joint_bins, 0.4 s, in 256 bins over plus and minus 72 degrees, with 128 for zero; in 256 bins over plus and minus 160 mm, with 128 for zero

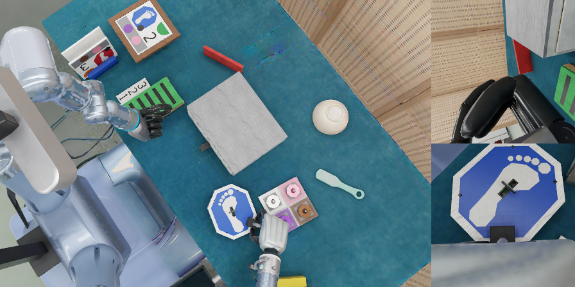R joints 40 -81 -8 -55 -110 50 43, 373 -266 32, -35 56 -75, 86 51 -2, 27, tips -21 90 117, -41 111 145, -39 76 93, -50 75 74, -64 75 60. L joints -124 -63 32 -121 9 5 177, 356 145 181, 94 14 -30, -31 8 -95, 21, tips 10 96 118, 34 111 147, 30 71 85, 43 79 70, 57 75 56. Camera 304 -154 1217, 10 14 -99, 82 -58 0

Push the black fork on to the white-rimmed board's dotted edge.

127 124 127 133 127 129 130 22 128 128 128 128 128 128 128 128 128 128 128 128 128 128 128 128 128 128 128 128 128 128 67 128 128 128 128 128 128 128 128 128 128 128 128 128 128 128
